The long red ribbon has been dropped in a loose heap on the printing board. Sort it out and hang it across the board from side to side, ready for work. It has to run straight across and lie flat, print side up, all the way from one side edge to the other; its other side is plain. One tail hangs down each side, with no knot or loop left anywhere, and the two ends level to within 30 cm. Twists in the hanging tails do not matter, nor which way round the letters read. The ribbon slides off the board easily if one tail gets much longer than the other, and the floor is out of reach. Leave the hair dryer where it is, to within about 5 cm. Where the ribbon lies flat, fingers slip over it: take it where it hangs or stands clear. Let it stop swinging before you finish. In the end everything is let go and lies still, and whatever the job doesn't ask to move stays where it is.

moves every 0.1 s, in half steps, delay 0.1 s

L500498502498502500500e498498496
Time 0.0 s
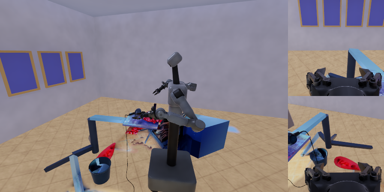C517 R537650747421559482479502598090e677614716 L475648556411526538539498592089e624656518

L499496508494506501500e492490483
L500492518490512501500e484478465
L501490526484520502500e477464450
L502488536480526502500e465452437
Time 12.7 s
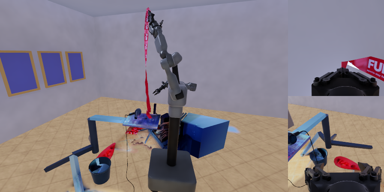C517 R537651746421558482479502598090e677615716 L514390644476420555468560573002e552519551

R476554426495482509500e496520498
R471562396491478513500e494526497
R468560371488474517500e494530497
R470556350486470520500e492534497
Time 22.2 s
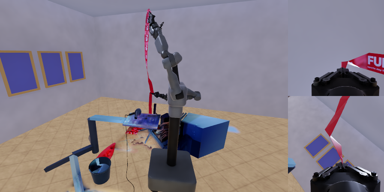C517 R523630706404472497519427565003e681635677 L516393647479420556457559568002e556517549

L501536514488480519499e542492481
L491544507486478520499e546492479
L484550498486478520499e550494477
L470556487486478520499e552494476
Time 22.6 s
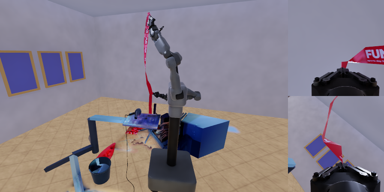C517 R523630706404472497519427565003e681635677 L516400650482422560440557556002e565516545

L461560476486478518499e556496478
L449562457487476513499e558498476
L443564438489476511499e562502473
L441568418491478509499e562504473
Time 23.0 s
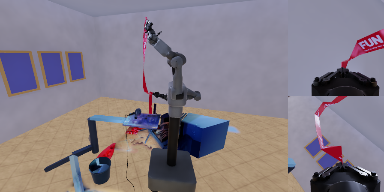C517 R523630706404472497519427565003e681635677 L508412643482425564426553541002e576515541

L437570398492480505499e564506473
L437568380494480501499e562510473
L441568361498480500499e562512473
L450568346502482498499e562514473
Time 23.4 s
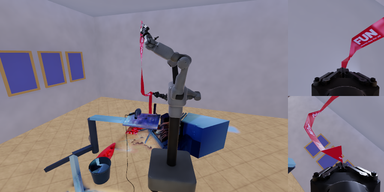C517 R523630706404472497519427565003e681635677 L497425622476427565419552528002e588516536

L454572336506484495499e560516476
L468570328512486495499e558518476
L475572324513486493499e556520476
L487572324517488492499e554522478
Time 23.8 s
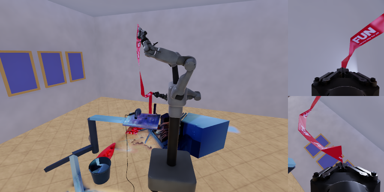C517 R523630706404472497519427565003e681635677 L489439589468425558418552523002e599520531

L498572327519490492499e550524479
L505574335521492492499e546524479
L512572344521492494499e540524482
L517570357522494496499e537522484
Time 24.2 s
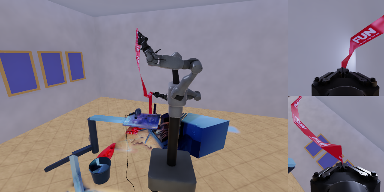C517 R523630706404472497519427565003e681635677 L490452555461419545418553524002e609524527

L521564373522494496499e531520487
L520560389520496496499e529518487
L520550407518498498499e523516490
L516544426516498498499e517514490
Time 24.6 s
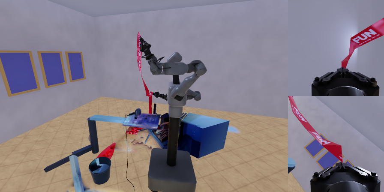C517 R523630706404472497519427565003e681635677 L494464531458415532419550529002e615528525

L513532448512498499499e514510495
L509520469506498499499e510506497
L505508487e504504498
hold
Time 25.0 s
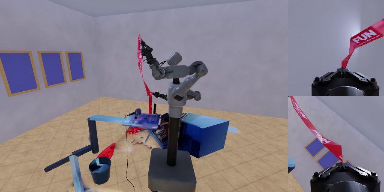C517 R523630706404472497519427565003e681635677 L496470522457413526419549531002e617529524

hold
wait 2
L498502500e500500498
L493506507496500498499e496498498
L485512514490500497499e492496499
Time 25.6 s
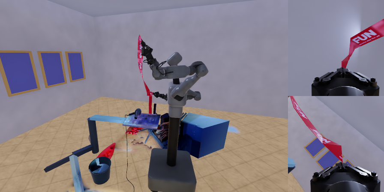C517 R523630706404472497519427565003e681635677 L496470522457413525419549531002e617530524

L478518518483498496499e486494499
L470526521477496492499e482492500
L463536526473496491499e478492498
L457548527469496489499e474490497
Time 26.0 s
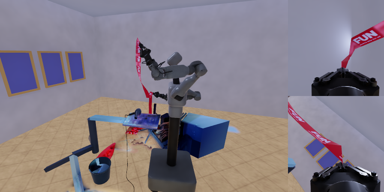C517 R523630706404472497519427565003e681635677 L491475528453420537421557522002e614529523

L453560527466496487499e470490497
L448570526462496486499e466490498
L444586526458496484499e462490498
L444598520456496483499e460490498
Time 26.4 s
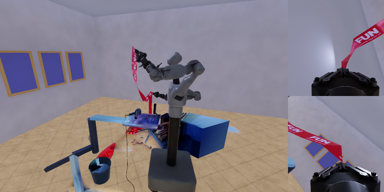C517 R523630706404472497519427565003e681635677 L481489535445438556426568504002e609527523

L445612514455498479499e460490498
L448624503453498477499e457492496
L451636495453498475499e457494496
L458644484453498473499e458494498
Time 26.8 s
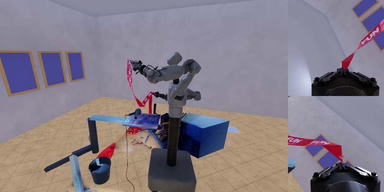C517 R523630706404472497519427565003e681635677 L471514539437469572438575478002e601525523

L467650473453500471499e456494499
L476652460452500469499e456496499
L485654449452500469499e458498498
L496650440454500467499e458498498
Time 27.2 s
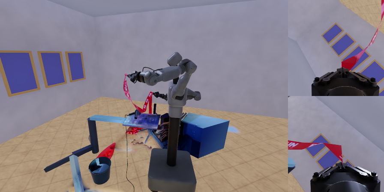C517 R523630706404472497519427565003e681635677 L465547534436510576455575451002e592524522

L507644433456500466499e460500498
L516634426458500466499e462500500
L524624421462500468499e464502498
L532612418465500470499e466502498
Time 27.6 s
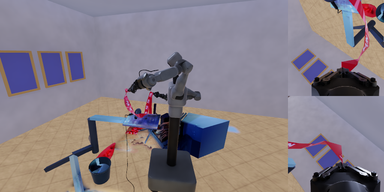C517 R523630706404472497519427565003e681635677 L468577521444548567471564429002e584524522

L536598420467500471499e468502499
L536582424469500473499e472502499
L535568432473500475499e474504499
L532554440480500478499e478504498
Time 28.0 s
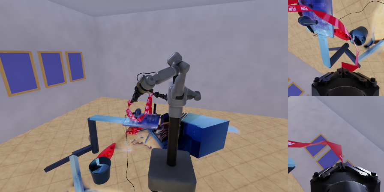C517 R523630706404472497519427565003e681635677 L475597505457573553483551416002e579524522

L527540451484500484499e482504498
L520528462489498489499e488502499
L512514477493498493499e494500501
L505506489e496500500
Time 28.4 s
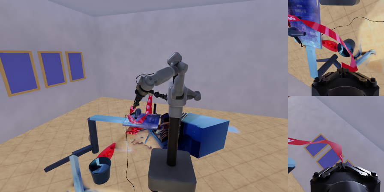C517 R523630706404472497519427565003e681635677 L481605496466582545488543411002e575525521

hold
hold
hold
hold
